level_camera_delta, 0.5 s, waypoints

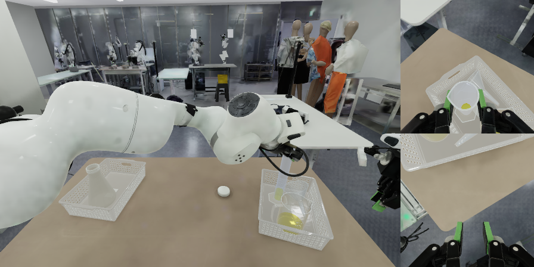R 526 437 403, -13 98 12, 54 -3 84, 29. L 300 356 542, 60 67 43, 58 0 -81, 33. Camera 591, 0 45 90, 100 1 0

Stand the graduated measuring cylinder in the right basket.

R500500500500500500499 L500506501500499501467
